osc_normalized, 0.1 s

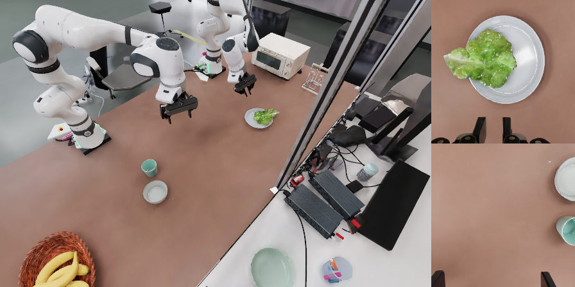R 528 -226 358, -1 0 -100, -34 -94 0, 89. L 520 292 203, 21 34 -92, -43 -81 -40, 20. Camera 1101 -596 1036, -43 45 -79, 72 70 0

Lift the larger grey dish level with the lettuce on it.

[-0.010, 0.082, -0.029, 0.004, 0.004, -0.028, -0.99, -0.006, -0.049, -0.078, 0.033, -0.005, -0.033, 0.54]
